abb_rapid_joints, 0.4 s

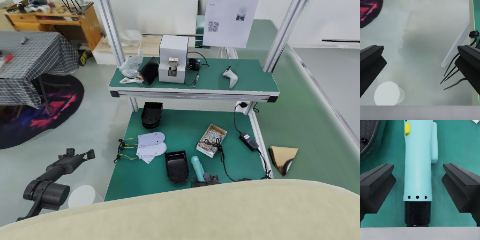R joints -98 82 46 -96 -27 56 49, 411 -160 27, 62 6 -79, 11 -99 0, 57. L joints -79 -89 105 -101 19 44 -21, 596 410 116, 75 0 -67, -1 -100 -2, 78. Torso joints 371. Base. Head -8 51. Camera 117 -8 878, 62 -9 -78, -15 -99 0
T_ROB_R: MoveAbsJ [-97.8,81.7,45.5,-95.7,-27.5,56.2,48.6], vmax, fine, tool0;
T_ROB_R: g_MoveTo 56.6;
T_ROB_L: MoveAbsJ [-79.2,-89.3,105.4,-100.5,18.8,43.9,-21.4], vmax, fine, tool0;
T_ROB_L: g_MoveTo 77.6;
Set_torso [371.0];
Set_base [0.0,0.0,0.0];
Set_head [-8.0,50.9];

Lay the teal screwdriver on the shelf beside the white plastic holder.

T_ROB_R: MoveAbsJ [-97.6,81.9,45.7,-94.4,-27.7,55.1,48.9], vmax, fine, tool0;
T_ROB_R: g_MoveTo 16.4;
Set_base [-0.2,0.0,0.0];
Set_head [-7.9,50.8];
